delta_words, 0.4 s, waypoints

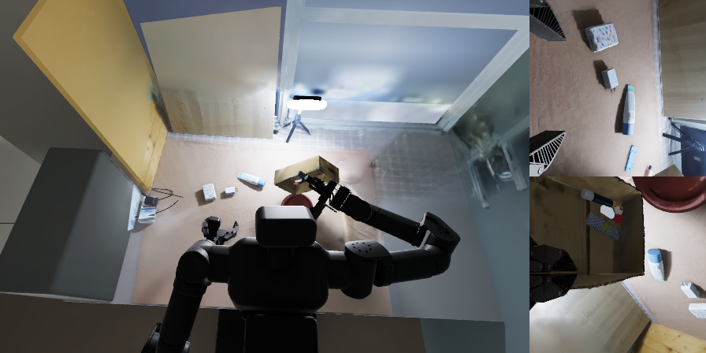R 167 1112 585, -50 51 70, -70 -71 3, 4. L -168 1264 429, 15 57 81, 98 1 -18, 108. Camera 1366, 1 89 45, 100 -1 0

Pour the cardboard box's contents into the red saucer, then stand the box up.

R left 1 down 5 near 23 tipaway 5 close 4
